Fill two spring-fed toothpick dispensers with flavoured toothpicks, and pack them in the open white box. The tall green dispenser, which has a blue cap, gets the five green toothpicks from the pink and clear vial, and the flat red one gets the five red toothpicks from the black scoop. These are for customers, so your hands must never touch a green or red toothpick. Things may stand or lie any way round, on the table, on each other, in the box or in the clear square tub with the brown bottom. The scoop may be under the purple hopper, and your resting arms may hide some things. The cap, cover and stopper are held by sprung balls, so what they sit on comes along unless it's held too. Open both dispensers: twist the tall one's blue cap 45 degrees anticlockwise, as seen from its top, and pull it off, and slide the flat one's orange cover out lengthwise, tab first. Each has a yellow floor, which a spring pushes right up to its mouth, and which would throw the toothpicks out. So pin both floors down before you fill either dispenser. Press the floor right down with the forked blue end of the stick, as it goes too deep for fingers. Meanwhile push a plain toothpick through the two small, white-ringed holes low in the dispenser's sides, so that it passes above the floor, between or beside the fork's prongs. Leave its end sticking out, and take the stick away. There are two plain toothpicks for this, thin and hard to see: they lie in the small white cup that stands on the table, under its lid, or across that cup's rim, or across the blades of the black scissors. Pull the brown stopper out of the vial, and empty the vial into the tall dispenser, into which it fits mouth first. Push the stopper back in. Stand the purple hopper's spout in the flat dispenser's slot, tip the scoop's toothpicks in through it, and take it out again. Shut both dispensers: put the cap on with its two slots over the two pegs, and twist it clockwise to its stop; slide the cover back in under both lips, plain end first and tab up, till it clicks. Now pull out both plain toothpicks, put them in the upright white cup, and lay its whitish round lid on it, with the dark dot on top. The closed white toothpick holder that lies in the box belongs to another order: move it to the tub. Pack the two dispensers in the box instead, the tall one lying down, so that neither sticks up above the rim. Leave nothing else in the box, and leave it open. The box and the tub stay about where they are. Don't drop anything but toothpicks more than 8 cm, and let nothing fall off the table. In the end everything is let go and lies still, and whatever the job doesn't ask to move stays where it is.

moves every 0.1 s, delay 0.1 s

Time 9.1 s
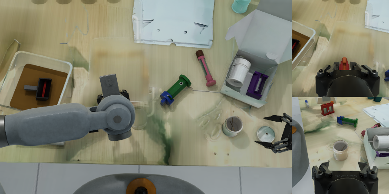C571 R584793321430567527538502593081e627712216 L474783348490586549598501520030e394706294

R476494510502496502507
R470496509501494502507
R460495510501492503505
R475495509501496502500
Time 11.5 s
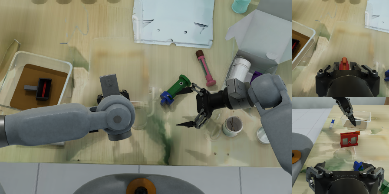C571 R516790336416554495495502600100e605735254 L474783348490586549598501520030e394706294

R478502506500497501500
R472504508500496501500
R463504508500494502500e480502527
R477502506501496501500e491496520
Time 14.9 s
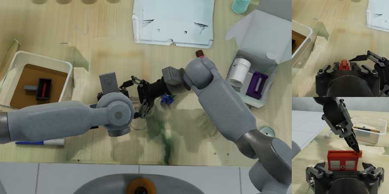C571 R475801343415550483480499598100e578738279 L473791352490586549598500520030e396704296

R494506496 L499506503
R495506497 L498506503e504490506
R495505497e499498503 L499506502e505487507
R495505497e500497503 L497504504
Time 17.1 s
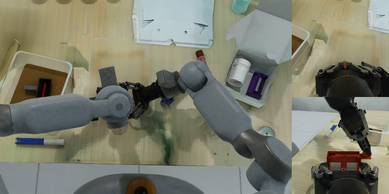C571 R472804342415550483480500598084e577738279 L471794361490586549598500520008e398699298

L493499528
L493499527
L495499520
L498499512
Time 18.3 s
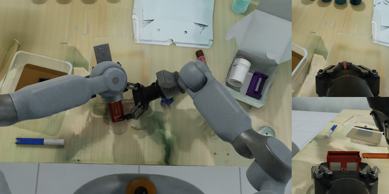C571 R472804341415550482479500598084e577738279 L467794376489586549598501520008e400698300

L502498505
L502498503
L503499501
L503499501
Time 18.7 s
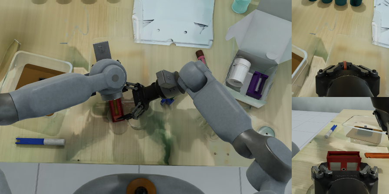C571 R472804341415550482480500598084e577738279 L467794376489586549598501520008e400698300

L503499501e502496502
L502499501
hold
hold
hold
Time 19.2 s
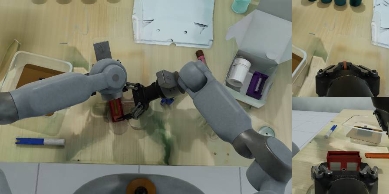C571 R472804341415550482480500598084e577738279 L467794376490586549598500520008e400697300

R500500500500500500514 L498506507500507500493
R500500500500500500514 L494512513500515500493
R513493503500500500513 L485514515500515501493
R525485506500500500505 L485513514500513501493
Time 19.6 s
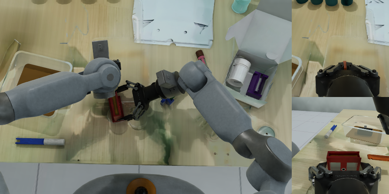C571 R475802342415550482479500598096e579737279 L466798381500586550600500501008e398696299

R527484508 L491509511500511501493
R521478506 L490511510500509501493
R518471503 L491514510500510500493e495506496
R516472505 L490513508499508501493e496507496
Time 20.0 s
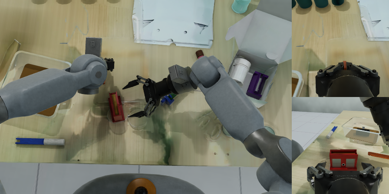C571 R483795343415550482480501598097e584734279 L465802385507586550599500487008e396696298

R514486505504497493492 L492516503
R514498503507495486492 L499517502
R513498503509494484494 L501513499500500500516
R514498504510494484500e511476511 L500506499500500500516
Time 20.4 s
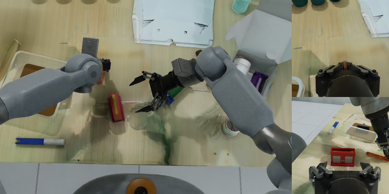C571 R489793345425564483475496597090e589728281 L463808385507587549599500484009e395698297

R513498503509494486491e510477511 L499488493501500500513
R512499502508495487491 L498475485
R510500501506496489493 L500471485
R509499501505496489500 L503468488
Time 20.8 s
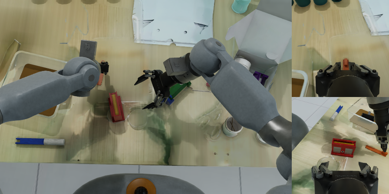C571 R494794347440579487467491594081e592721284 L461799381507587550599501485022e391695295

R511500502506496488500 L501465489
R509499502506496490500 L501466493e487493491
R511499501507495488491 L502481497e493499495
R515501503508495485491 L503495498
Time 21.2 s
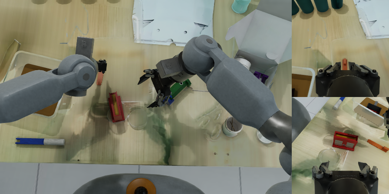C571 R500794348456589492460489591076e592715287 L461789379507586550599501484022e387692292

R514499503509494484493 L500501498
R513499502509494484500e498477513
R512499501509494484491e497476514
R515500503509494483492
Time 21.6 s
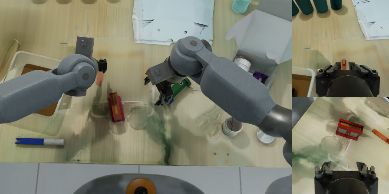C571 R505795350475597500452488587070e591710291 L461789378507586550599500484022e387692292

R514500503508494483494
R513500502508494484500
R513499502509494484490 Le502495502
R514500502509494483491e489478513 Le502494503
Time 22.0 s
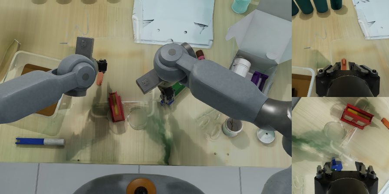C571 R512795352500599513443490581059e587702296 L461790378507586550599501485022e387692292

R513500502508493483493e486477515
R515500504509493483500 L503498501
R515500503508495485500 L503499501
R511501500506496488500 L502499501
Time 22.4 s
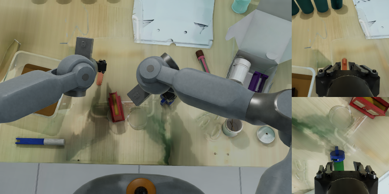C571 R517796354519595524435494576055e583696300 L461790378507586550599501484022e387691292

R509500501505496490500e486484509
R505500500503498494500e490485507
R505498501503498494500
R506499501503498494500
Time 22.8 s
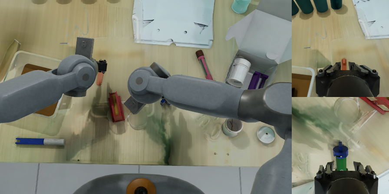C571 R521796354528591530432497573055e578692303 L461790378507586550599501484022e387691293

R505500500503497494500
R506500501504498494500
R506500501504498493500
R504500499502498495500e490491505
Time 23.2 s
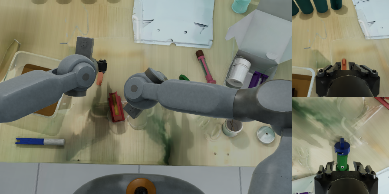C571 R523796355535587535430499571055e575690305 L461790378507586550599501484022e387690293

Re494492503 Le502495502
R501498501 Le502495502
hold
hold
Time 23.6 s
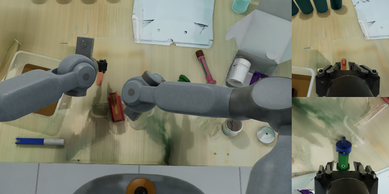C571 R523796355536586536429500571055e573689305 L461790378507586550599501484022e388690293

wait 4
R504509504
R506515507
R509518506
R507515504
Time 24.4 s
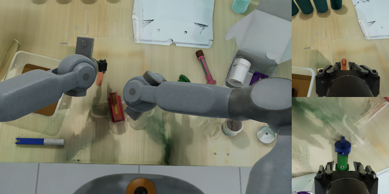C571 R524800357535586536429499571055e573691305 L461790378507586550599501484022e388690293

R506512503
R506511503
R505510502
R505508502
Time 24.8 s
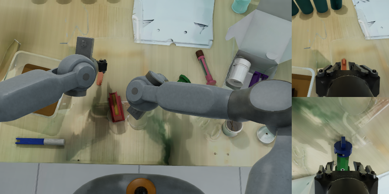C571 R526803358536586536429500571055e573693305 L461790378507586550599501484022e388690293

R505508502
R505508502
R505508502
R504506501
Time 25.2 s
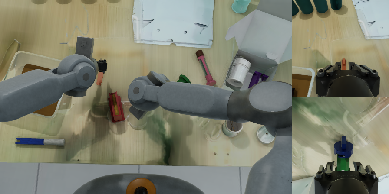C571 R527805359536586536429500571055e573694305 L461790378507586550599501484022e388690293

R503504500500501500460
R502502500500500500460
R502502500500500500460
R502501500500500500466
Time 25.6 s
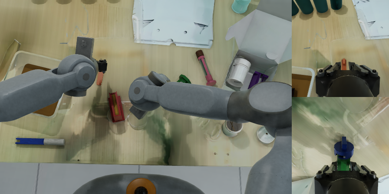C571 R527806359536586536429499571034e573695305 L461790378507586550599501484022e388690293

R501501500500500500466
R501501500499500500466
hold
hold
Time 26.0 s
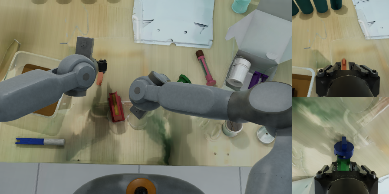C571 R527806359535586536429500571034e574695304 L461790378507586550599501484022e388690293

hold
hold
hold
hold
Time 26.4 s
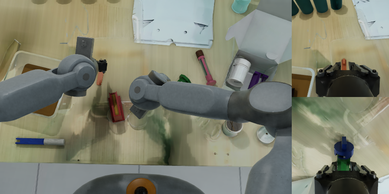C571 R527806359535587536429500571034e575694304 L461790378507586550599501484022e387689293

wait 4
R501486498499502503490 L511489494500507499500
R501471497497503507490 L522477488501515498500
R498473498496505512490 L526475485503518497508
R496483500496506516490 L525480484503518497508
R498494497495507517490 L525487482502518498506
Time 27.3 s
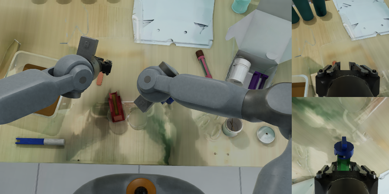C571 R528799357522594526436494577034e585692300 L473781372524584549591497459029e384685290

R499496495495507517490 L525488484502518498500
R497496495495507517490 L525491483502518497500
R498496495494507517490 L523492483502517497500
R498496496494507517490 L523493483502517498500e501485502
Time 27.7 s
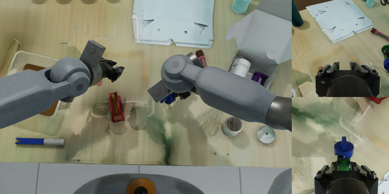C571 R527799354500599516446487583034e596695292 L484777366540581543577495437029e383682289

R500496497494508516490 L524492484502518498500e504483504
R500496497494508516490 L525493485502518498500
R500496497495507516490 L524494485502518498500
R501496497495507516490 L524494486503518498500
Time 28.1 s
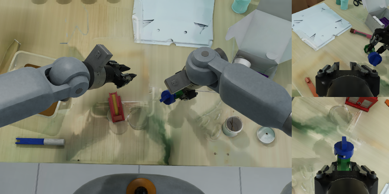C571 R526798352481598509457484589034e604699285 L493774360552579534560495420029e384678291

R500496496494508516490e515515479 L524494487503517498500
R500497497494508516490e513516479 L525495486502517498500
R500497496494507517490 L525496486502518497500
R501497496494507517490 L524497487502517497500
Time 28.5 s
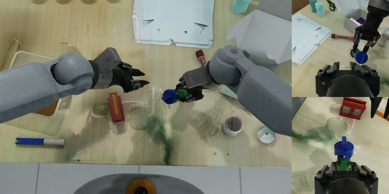C571 R526797349459591503470484594034e609704278 L504771354562575522537496407029e388677294

R502497497494508516490 L522498487502517498500e514495511
R501498497494508516490 L524500486503518498500
R501498497494507516490 L524502487503517498500
R502499497494507514490 L522508488502515498500
